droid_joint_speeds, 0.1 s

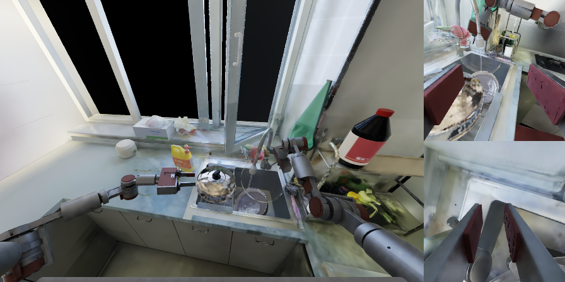R joints 151 -87 -80 -36 -21 75 76, 741 -454 325, 35 -28 -89, -94 -17 -31, 21. L joints -118 -57 149 -86 47 -37 -91, 513 115 477, 14 -98 -17, -97 -17 17, 62. Torso joints 234. Base. Camera 55 0 1034, 82 2 -58, 0 -100 -3

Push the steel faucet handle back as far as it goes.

[0.02, 0.01, 0.00, 0.05, 0.03, -0.02, -0.04, 0.76, 0.00, 0.00, 0.00, 0.00, 0.00, 0.00, 0.00, 0.26, 0.000, 0.000, 0.000, 0.00]
